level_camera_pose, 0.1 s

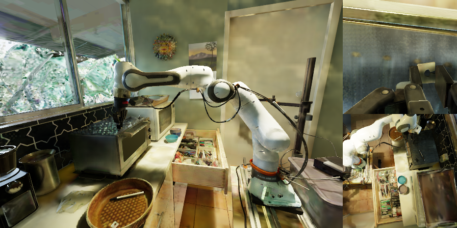R -300 223 745, -19 98 4, -11 2 -99, 20. Camera 495, -1 21 98, 100 4 0
R425556436481598504489502401020

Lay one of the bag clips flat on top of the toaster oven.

R425555435480598502489500401000
